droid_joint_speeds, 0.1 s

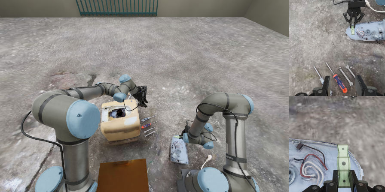R joints -97 -151 -130 11 121 -90, 393 -429 63, 8 53 -84, 99 -14 0, 21. L joints -108 -118 -96 -49 59 78, 538 -72 404, -8 -54 -84, -99 13 1, 42. Camera -57 -34 1191, 66 -2 -75, 0 -100 3

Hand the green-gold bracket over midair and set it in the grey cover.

[0.02, 0.03, 0.02, -0.02, -0.01, 0.02, 1.00, 0.00, 0.00, 0.00, 0.00, 0.00, 0.00, 0.52]
